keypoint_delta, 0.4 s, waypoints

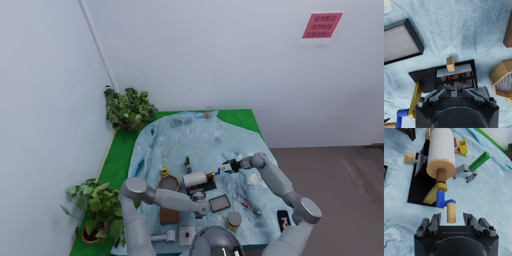R 194 1207 692, -66 71 25, -21 -50 84, 46. L 11 1234 531, -1 80 60, -100 -1 0, 10. Camera 1345, -2 75 67, 100 2 0

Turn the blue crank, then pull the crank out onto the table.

R498503500490477537509523461 L496456534479495503499495509
